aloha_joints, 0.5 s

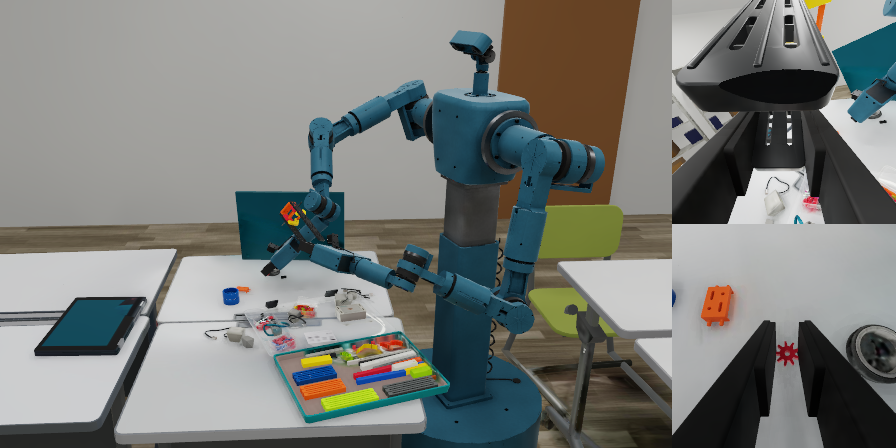R joints -21 99 143 56 -137 72 128, 605 -198 47, 60 -38 -70, -54 -84 -1, 14. L joints -101 -85 107 -108 -74 44 79, 578 148 253, 51 -86 6, -77 -49 -41, 24. Camera 1036 1614 876, -32 -88 -34, -94 34 0
[-1.761, -1.483, 1.863, -1.880, -1.298, 0.771, 1.375, 0.33, -0.370, 1.722, 2.502, 0.979, -2.391, 1.258, 2.226, 0.19]

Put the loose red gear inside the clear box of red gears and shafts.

[-1.761, -1.483, 1.863, -1.880, -1.297, 0.771, 1.375, 0.00, -0.297, 1.752, 2.552, 0.983, -2.333, 1.298, 2.159, 0.15]
